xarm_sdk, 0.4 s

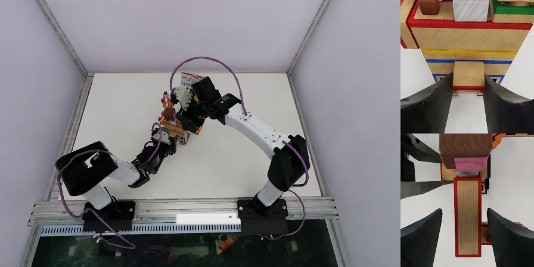R 299 -4 200, 25 66 -70, 93 -37 -2, 53. L 293 60 100, 93 -36 -9, -36 -93 0, 31. Camera -154 -36 928, 48 -3 -88, -2 -100 2
right.set_servo_cartesian([298.9, -4.4, 200.0, -178.7, -45.2, 67.5])
right.set_gripper_position(520)
left.set_servo_cartesian([293.4, 59.5, 99.6, -179.0, -84.8, -22.0])
left.set_gripper_position(304)

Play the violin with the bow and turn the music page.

right.set_servo_cartesian([292.0, -23.5, 252.3, -178.1, -47.5, 55.7])
right.set_gripper_position(524)
left.set_servo_cartesian([293.4, 59.5, 99.6, -178.7, -84.8, -22.4])
left.set_gripper_position(0)
